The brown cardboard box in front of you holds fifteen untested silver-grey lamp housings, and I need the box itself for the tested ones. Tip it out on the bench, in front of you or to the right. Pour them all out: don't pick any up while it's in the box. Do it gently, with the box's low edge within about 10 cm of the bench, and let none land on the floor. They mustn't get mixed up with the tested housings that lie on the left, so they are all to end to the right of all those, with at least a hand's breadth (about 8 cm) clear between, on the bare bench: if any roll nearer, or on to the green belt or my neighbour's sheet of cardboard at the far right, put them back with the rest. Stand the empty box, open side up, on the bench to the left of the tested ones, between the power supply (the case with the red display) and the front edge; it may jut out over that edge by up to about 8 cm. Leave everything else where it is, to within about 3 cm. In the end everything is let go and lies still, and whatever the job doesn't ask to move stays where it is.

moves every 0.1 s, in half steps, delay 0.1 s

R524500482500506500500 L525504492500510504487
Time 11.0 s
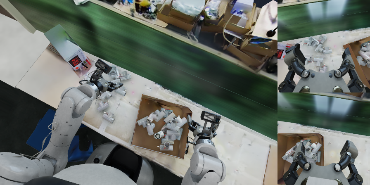C573 R577681272524558577595501469121e531675158 L466676325546560566581503441119e404671221

R549500463500512500500 L548508485499520507487
R564500453500514500500 L562508481498524510491
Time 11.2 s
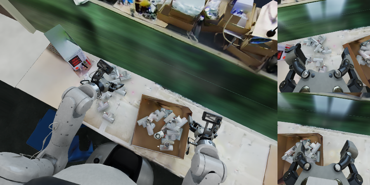C573 R580681269527558577594501466121e532675157 L470677324548561563577505437110e404671223

R541500469500508500500 L539504490499516507500
R541500469499510498500 L539504490501516506487
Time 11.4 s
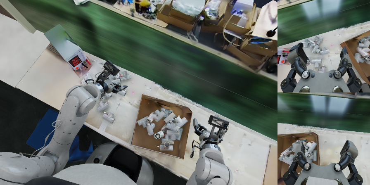C573 R585681266529559576593501463121e532675155 L475677323550563560573507432108e405671225

R551498462499512498500 L548508485499520507487
R564498453500514500500 L562510481498526510491
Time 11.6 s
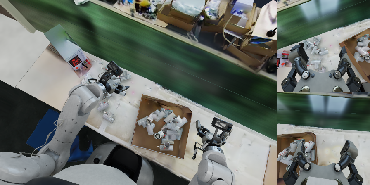C573 R591681262533559574591501458121e532674153 L481679321553565555566509426097e406671229

R541498469500508500500 L539504490499516507500
R541500469499510498500 L539506490498514505487
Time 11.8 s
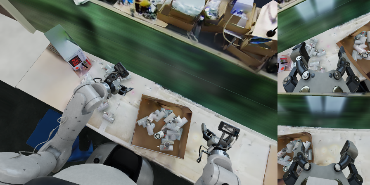C573 R595681258536558573590501456121e532674153 L485679320554566551562510422094e407671232

R551502462500512500500 L550510485499520507487
R563502452500514500500 L562510481498526510492e511492546
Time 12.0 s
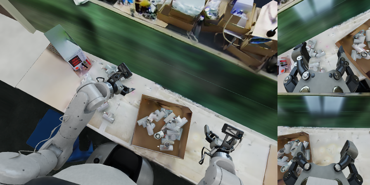C573 R599681256538558572588501453121e533674152 L488680319556568548557511419085e408670234

R541502469499510498500 L539506488499516507500e503494534
R541500469499510498500 L536506492501516506487
